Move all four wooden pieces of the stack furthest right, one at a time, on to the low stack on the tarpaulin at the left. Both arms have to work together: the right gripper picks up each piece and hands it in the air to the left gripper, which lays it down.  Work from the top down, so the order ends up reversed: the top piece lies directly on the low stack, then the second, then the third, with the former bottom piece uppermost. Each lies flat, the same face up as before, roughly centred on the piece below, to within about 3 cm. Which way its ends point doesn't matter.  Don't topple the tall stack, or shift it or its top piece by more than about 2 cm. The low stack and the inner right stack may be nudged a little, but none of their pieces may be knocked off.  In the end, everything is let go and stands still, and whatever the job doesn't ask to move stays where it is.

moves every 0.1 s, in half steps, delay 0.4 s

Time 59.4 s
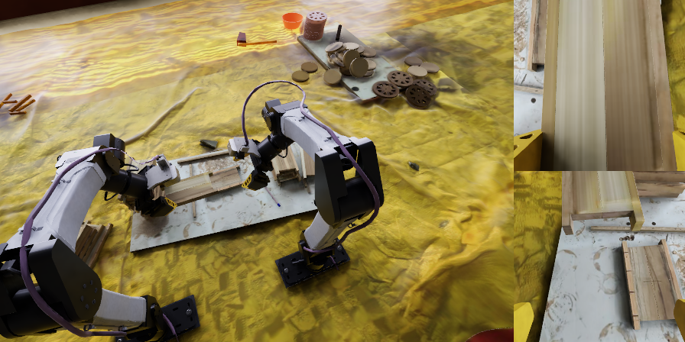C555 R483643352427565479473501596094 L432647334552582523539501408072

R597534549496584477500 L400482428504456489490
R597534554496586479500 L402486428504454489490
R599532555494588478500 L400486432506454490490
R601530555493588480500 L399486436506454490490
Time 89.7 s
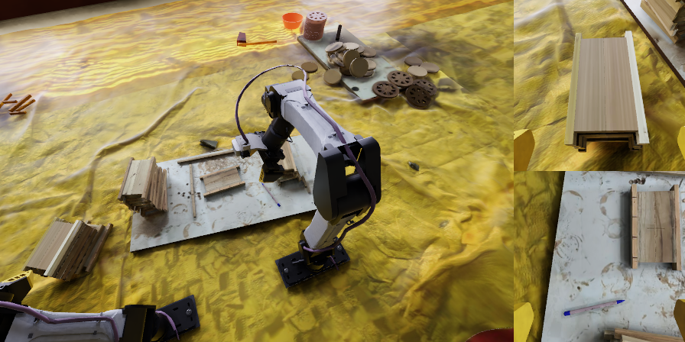C555 R493641353454587481463501593094 L347649285515555582599496484093

L501496498
L500496500
hold
hold
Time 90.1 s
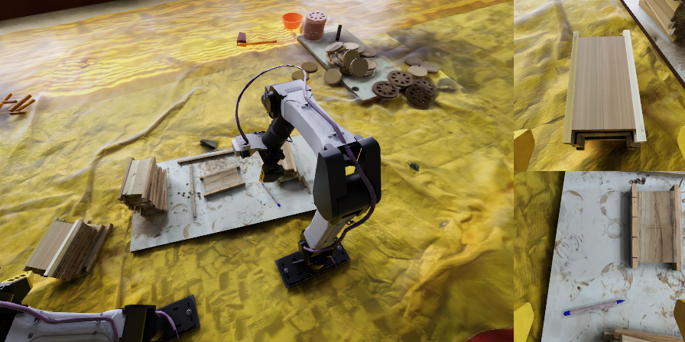C555 R493641353454587481463501593094 L347649284516556582599496484093

hold
hold
hold
hold
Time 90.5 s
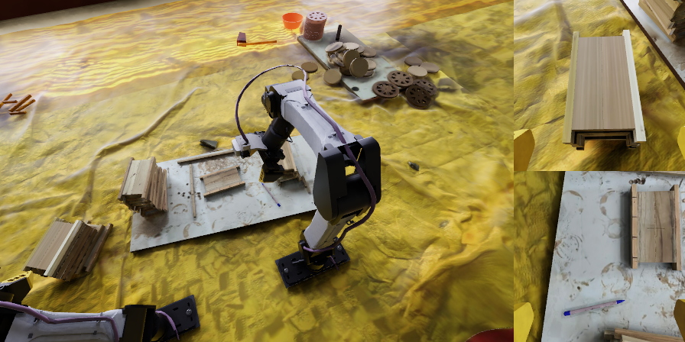C555 R493641353454587481463501593094 L347649284516556582599496484093

hold
hold
hold
hold
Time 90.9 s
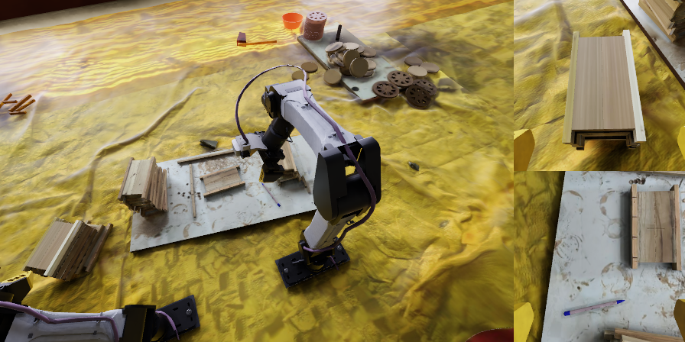C555 R493641353454587481463501593094 L347649284516556582599496484093

hold
hold
hold
hold
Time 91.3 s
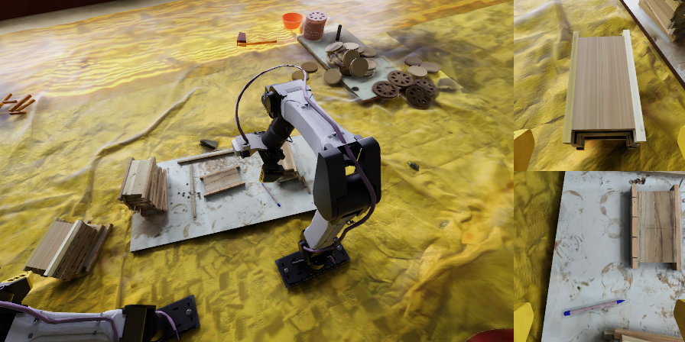C555 R493641353454587481463501593094 L347649284516556582599496484093

done
